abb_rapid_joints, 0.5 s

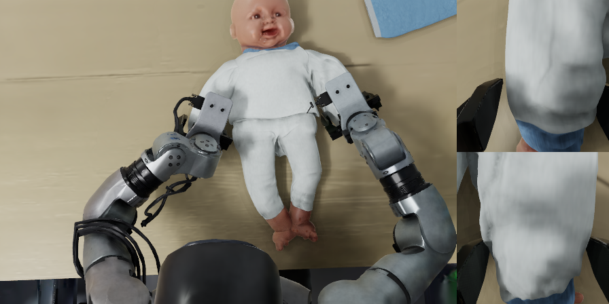R joints -49 -53 34 6 51 59 1, 342 -220 26, 51 3 -86, 42 -88 22, 74. L joints -56 28 -44 2 -98 59 74, 303 59 20, 48 3 -88, -33 -92 -21, 71. Camera 149 2 861, 12 1 -99, 0 -100 -1
T_ROB_R: MoveAbsJ [-49.5,-53.3,34.1,6.2,50.8,59.5,1.1], vmax, fine, tool0;
T_ROB_R: g_MoveTo 73.8;
T_ROB_L: MoveAbsJ [-55.6,28.5,-44.3,1.8,-98.2,59.3,74.5], vmax, fine, tool0;
T_ROB_L: g_MoveTo 71.3;

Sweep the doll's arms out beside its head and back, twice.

T_ROB_R: MoveAbsJ [-49.3,-53.1,34.1,6.3,50.7,59.6,0.2], vmax, fine, tool0;
T_ROB_R: g_MoveTo 19.3;
T_ROB_L: MoveAbsJ [-54.8,26.9,-41.7,2.4,-97.1,61.9,75.4], vmax, fine, tool0;
T_ROB_L: g_MoveTo 16.4;
